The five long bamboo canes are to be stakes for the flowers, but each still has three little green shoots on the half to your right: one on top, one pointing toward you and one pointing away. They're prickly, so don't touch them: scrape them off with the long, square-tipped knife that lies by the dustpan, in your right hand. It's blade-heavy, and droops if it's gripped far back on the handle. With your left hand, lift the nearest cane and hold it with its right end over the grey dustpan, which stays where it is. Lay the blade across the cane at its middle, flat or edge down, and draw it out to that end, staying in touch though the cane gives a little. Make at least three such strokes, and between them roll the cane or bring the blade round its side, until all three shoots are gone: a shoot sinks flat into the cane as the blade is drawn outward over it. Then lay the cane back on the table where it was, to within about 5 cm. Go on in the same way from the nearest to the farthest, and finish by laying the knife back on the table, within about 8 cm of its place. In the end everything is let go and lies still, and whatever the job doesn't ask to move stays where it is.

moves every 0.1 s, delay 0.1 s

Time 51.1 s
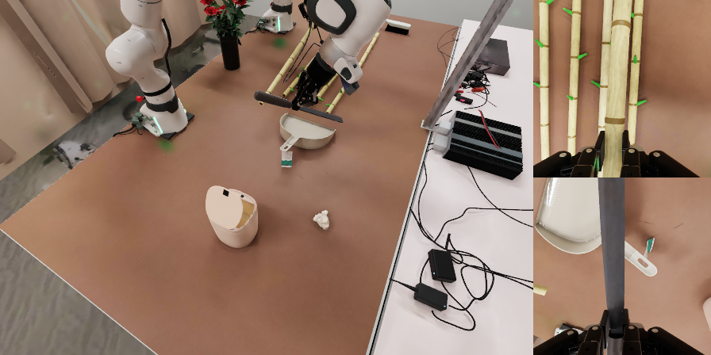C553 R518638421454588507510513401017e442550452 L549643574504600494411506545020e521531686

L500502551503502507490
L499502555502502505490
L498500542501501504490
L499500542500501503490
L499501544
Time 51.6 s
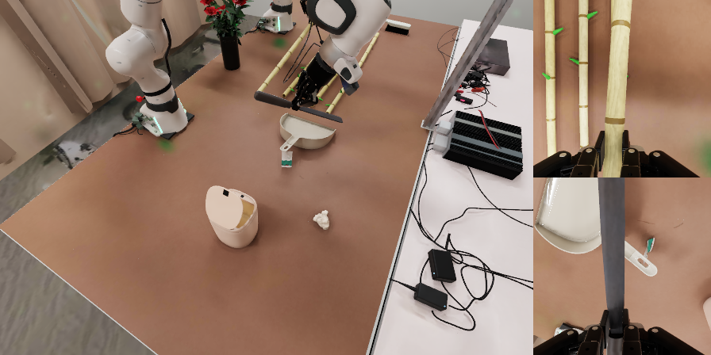C553 R518638421453588507510513401017e442550452 L550645589499600497412501547020e516530695

L500503548
L500501538
L500501539
L499501541
L500502546
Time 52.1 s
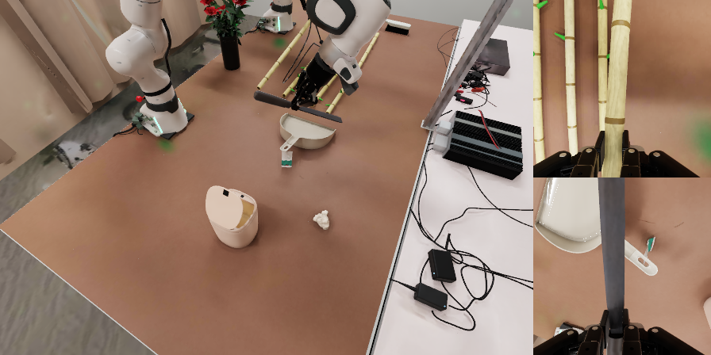C553 R518638421453588507510513401017e442550452 L551647604499600498412500547020e510531706

L499500536
L499503536
L498506538
L499510541
L499521533498500502490
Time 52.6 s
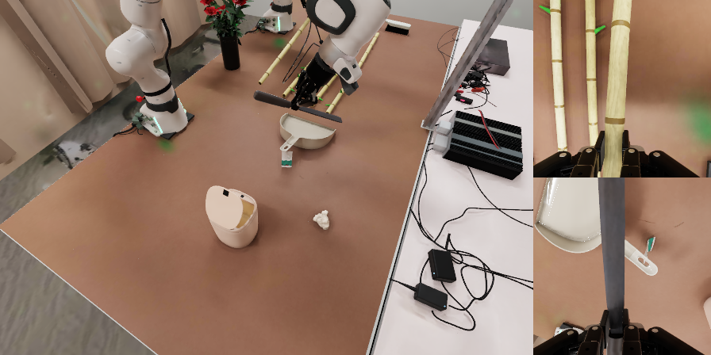C553 R518638421453588507510513401017e442550452 L552650618499600499412500547020e505532715

L499531524497500502490
L498531514497500502490
L498536507498500503490
L499540502499500503490
L499532498499500503490
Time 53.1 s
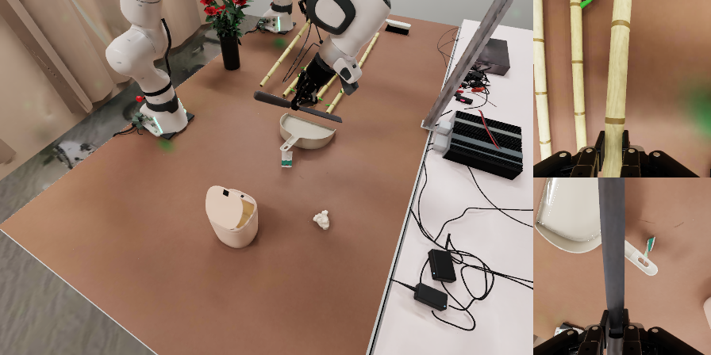C553 R518638421454588507510513401017e442550452 L552662626501600497412502547020e504533717

L499537497500501504490
L499541497500501504490
L500546498500501504490
L500550500501500504490
L501553501501500504490
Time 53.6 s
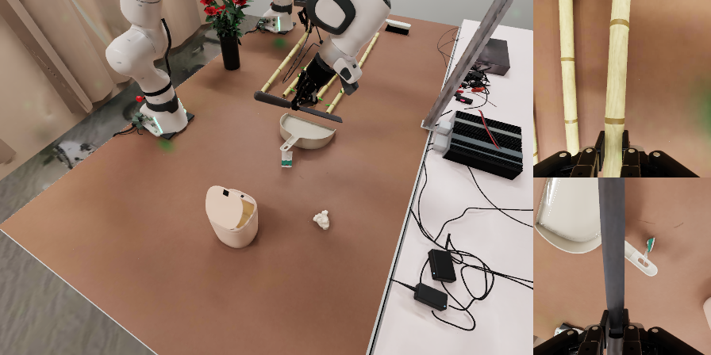C553 R518638421454588507510513401017e442550452 L552674627500600496412502547020e511531708

L502554502502499504490
L502549502502499503490
L502544502502499503490
L502536500502500503490
L502530499
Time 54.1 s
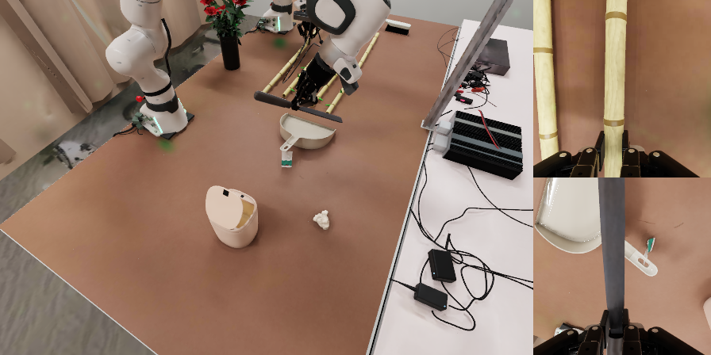C553 R518638421454588507510513401017e442550452 L552690628499600496412501547020e522530690

L503520497
L503513497
L504508497
L504506497
L504505498500501501528
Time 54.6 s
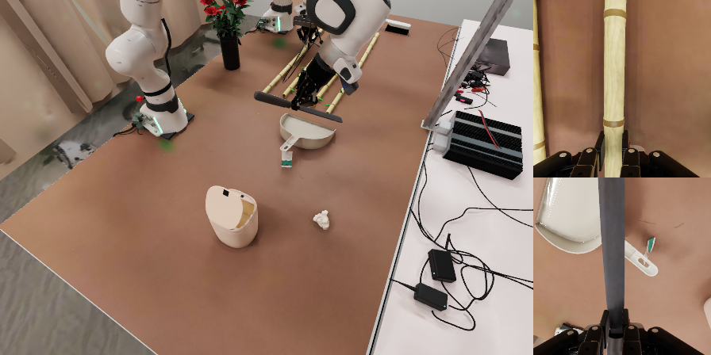C553 R518638421454588507510514401017e442550452 L552695628498600497411500546020e528532683

L504505498500501501528
L503505498500500501528
L502504499501500501519
L500504499501499501507
L500502500
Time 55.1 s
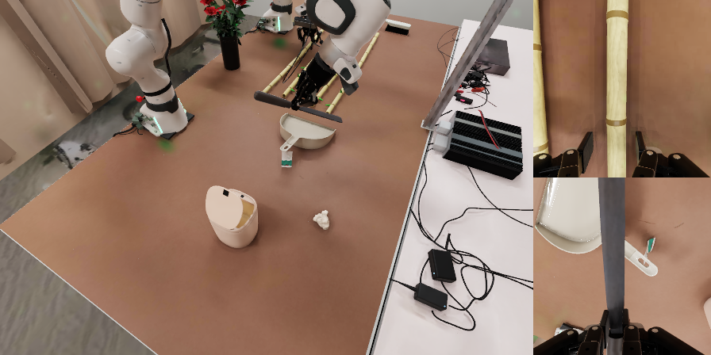C553 R518638421454588508510514401017e442550452 L553696627497600497412499547048e529532681

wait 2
L499499501
L499498501
L499498501
L499498501
L499485501
L499471501
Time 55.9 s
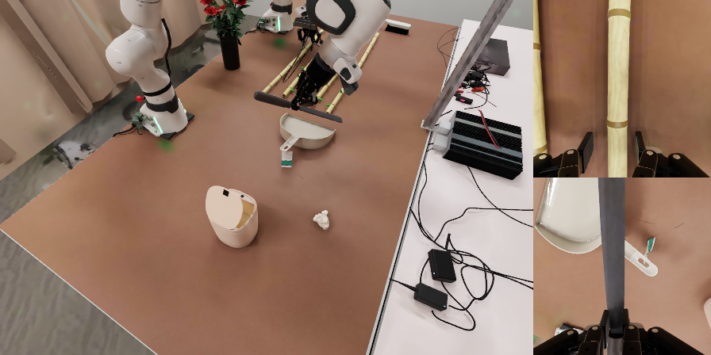C553 R518638421454588508510514401017e442550452 L553696627497600497412498547048e529532682

L514460498
L529452496500500498500
L539461495500499497500
L540474498501499497500
L535487500502500497500
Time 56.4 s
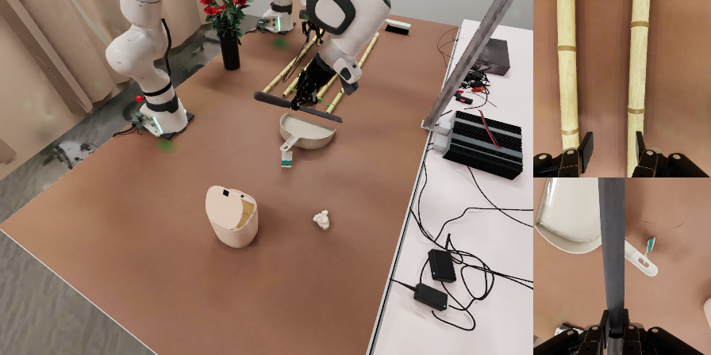C553 R518638421454588508510514401017e442550452 L562684625498600497411499545048e524530690

L528496501
L523499500
L516502500
L514503500
L513504500503501500500
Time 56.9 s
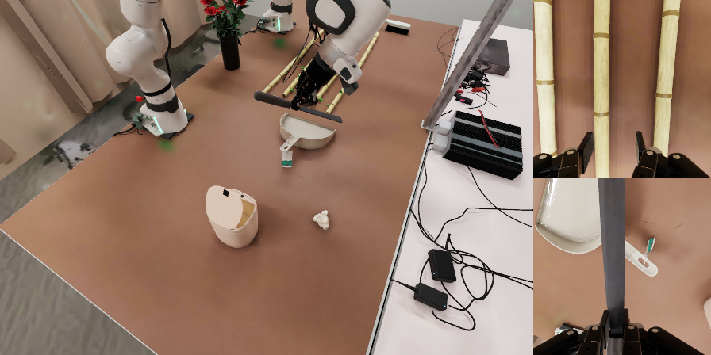C553 R518638421454588508510514401017e442550452 L569682625499600497410501545048e525530691

L513503500503501500500
L514503499
L514502499
L513502499
L510503500
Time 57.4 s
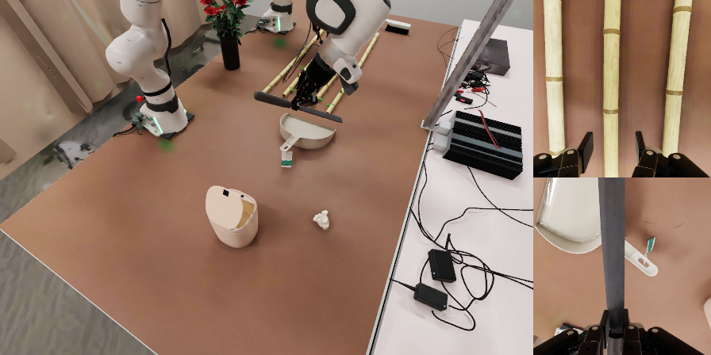C553 R518638421454588508510514401017e442550452 L573683624499600498410500544048e527531689

L507503501
L505503502
L505502502
L505502502
L505502502
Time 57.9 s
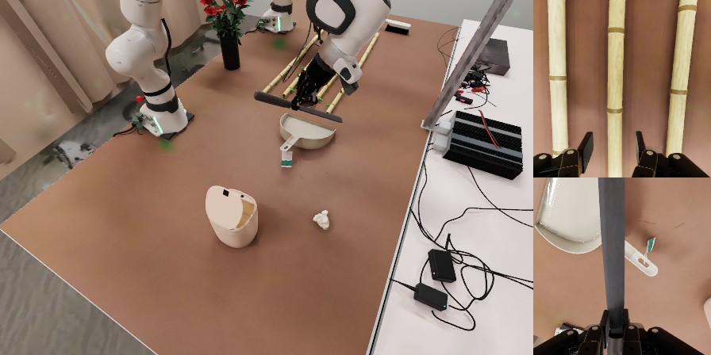C553 R518638421454588508510514401017e442550452 L574683624499600498410500545048e528531688

L504502501
L502501500
hold
hold
hold
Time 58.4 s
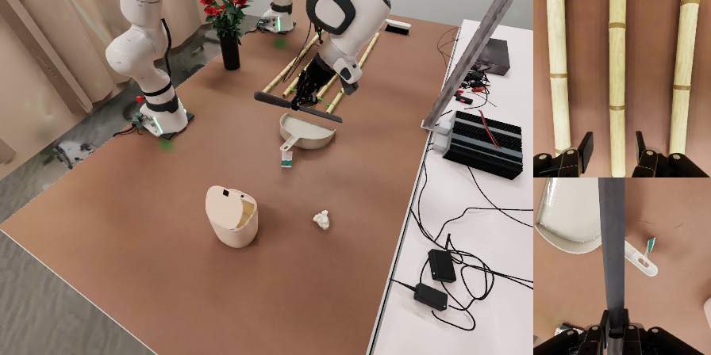C553 R518638421454588508510514401017e442550452 L575683624499600500411499546048e529531687

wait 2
L499508500
L499517500
L499526500500499499500
L499533499
L499531499
L499526498
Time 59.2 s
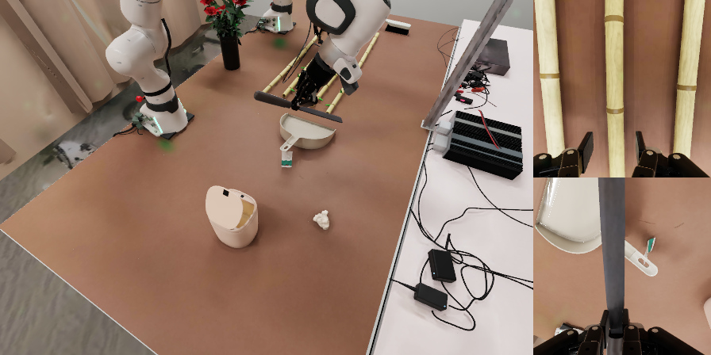C553 R518638421454588508510514401017e442550452 L574690625500600501411499546048e534533683

L500520498
L502515497
L502509497
L502505497498498499500
L502502497
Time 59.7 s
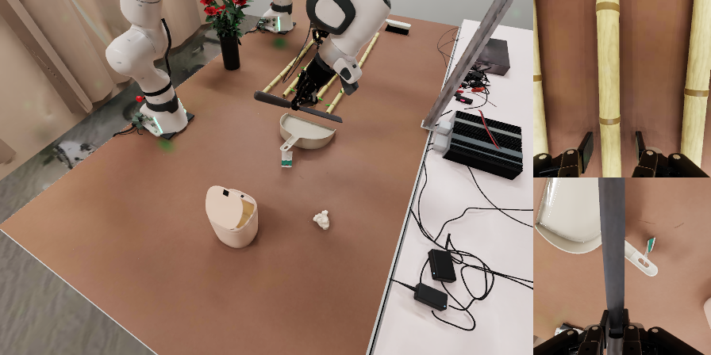C553 R518638421454588508510514401017e442550452 L574696625499600502411498546048e539535678

L502500497498498499500
L502500497
L501500497
L501500498499498499460
L500501499499499499460
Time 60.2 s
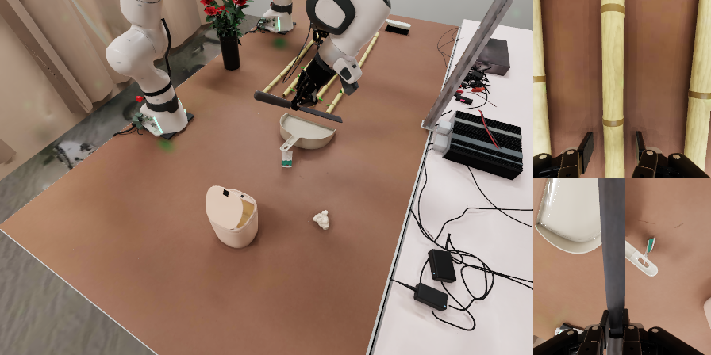C553 R518638421454588508510514401017e442550452 L575696624500600500411499545047e539535677

L499501500500499500460
L498501501500500500469
L498501501500500500480
L498501501500500500480
L498501501500500500480
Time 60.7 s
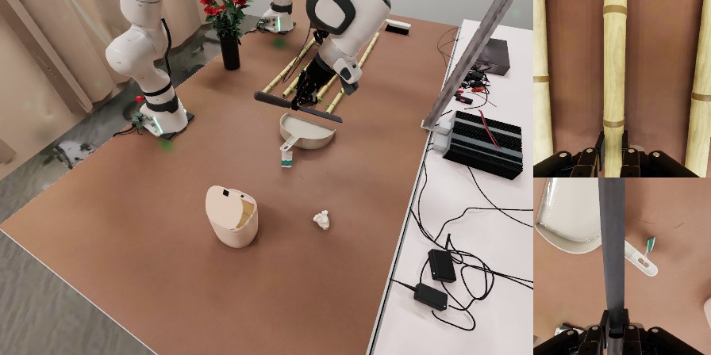C553 R518638421454588508510514401017e442550452 L575696624500600500411500545020e538535678

L498501501
L498501501
L498501501
L498501501
L498501501
L498501501
L498487501
L498473501
L497459498
L495445495501499501490
L494437491
R501499507 L489437482501499503490
R501498514500501499490 L484442475501498505490
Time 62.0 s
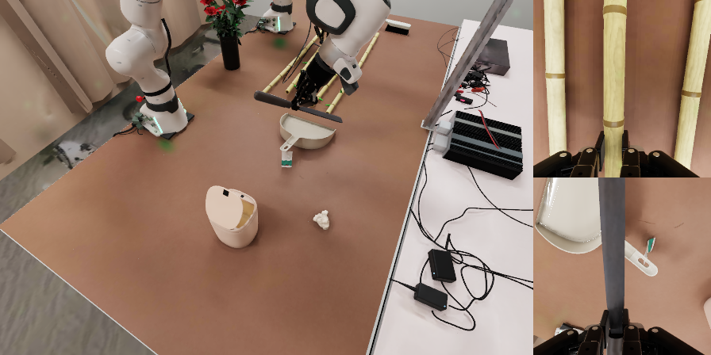C553 R518638421454588508510514401017e442550452 L575684623500600503409499541020e532532684

R501497521500501498490 L480447469502498507490
R500495532499502497490 L478456463502496508490
R498493541498502496490 L476462458503495509490
R496490547498502496490 L474466455503493509490
R493490537498502497490 L478476464502495508490
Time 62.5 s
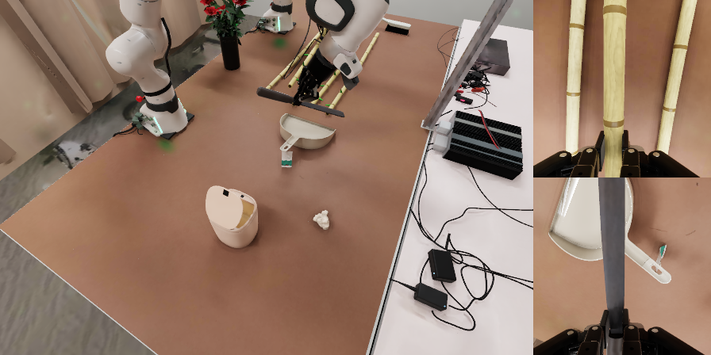C553 R520638431457590510509515401017e440548454 L571669612493600506407491536020e526531688

R492489537498502497490 L478479462503495509490
R493490539498503496490 L477480460504495510490
R494491544498503495490 L475477454504494511490
R493492534498503496490 L478481461503496510490
R492492536498503496490 L477480459503495510490
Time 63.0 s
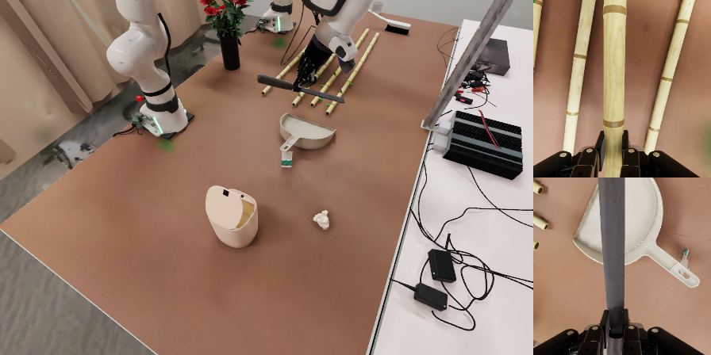C553 R521635446461592510507514401017e435544459 L566663601486599510406484529020e528532683

R493491539499503496490 L475478458503494511490
R494491545499503495490 L472474454504494512490
R494492534498502497490 L476477462502496510490
R494492536498502496490 L475477459503496511490
R494491539498503496490 L473475458503495513490
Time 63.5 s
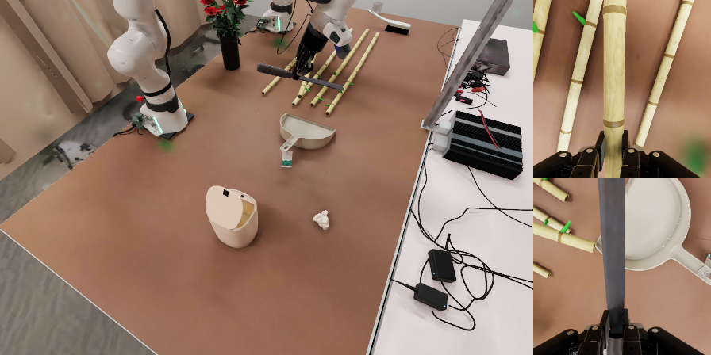C553 R521634458465593511506514401017e431540463 L562658590479597513405477521020e533534677

R495491544499504495490 L471472453504494515490
R494492534498503496490 L475476461502496512490
R494492535498503495490 L476477462503496514490
R494493538498503495490 L474477463503496516490
R495493544499504494490 L473474461504495519490
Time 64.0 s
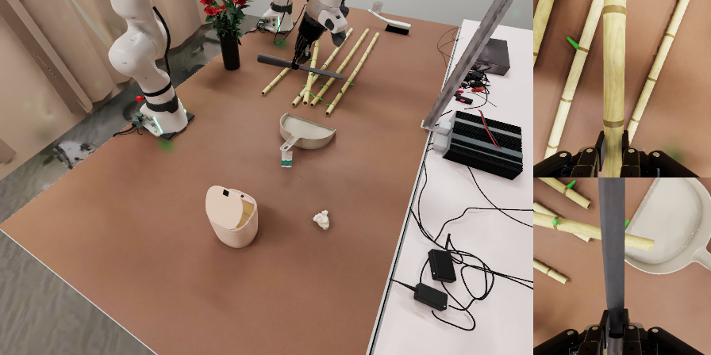C553 R521632473470595511503513401017e426538467 L557653579467593516407465511020e538539668

R494494548498504493490 L475474462503496520490
R494494550498504493490 L477476465503496521490
R494495549498504493490 L478477468502497521490
R494496549498504492490 L481478474502497522490
R495497548498505491490 L484478478501497522490
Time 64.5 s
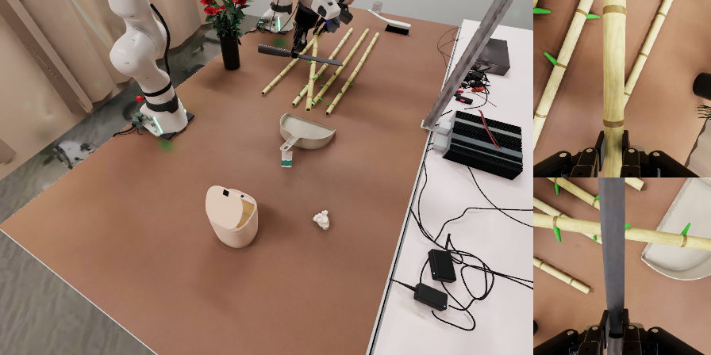C553 R521631492478597512500512401017e422536471 L552650570449584518415448503020e546545660

R494498547498505491490 L485478480501497522490
R494500547498505491490 L486478482500498523490
R494501547498505491490 L485477483499498523490
R494501547498505490490 L485477483499499523490
R495502547498505490490 L486476483498499523490
